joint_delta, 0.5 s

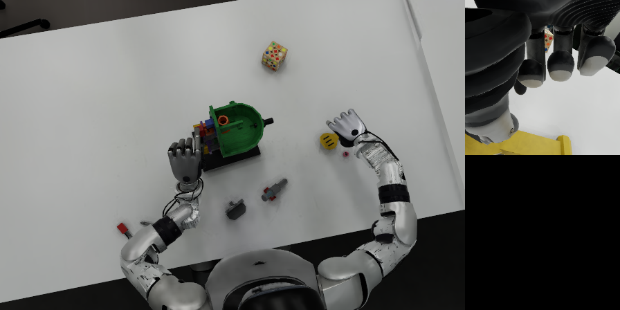R joints -21 -66 22 29 -54 -31 4, 351 -304 47, 17 -18 -97, -90 -43 -8, 30, tips -9 -78 133, -10 -121 133, 2 -77 89, 16 -82 84, 33 -86 75. L joints -34 41 -67 -9 19 49 71, 366 82 181, 92 -37 -15, 18 6 98, 30, tips -6 75 134, -7 118 133, 3 80 84, 18 83 80, 32 84 73. Camera 136 38 864, 24 -4 -97, -17 -99 0

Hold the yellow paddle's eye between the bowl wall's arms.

R442508533579436492485504t500500500r500500500 L500500500500500500500505t500500500i500500500r500500500
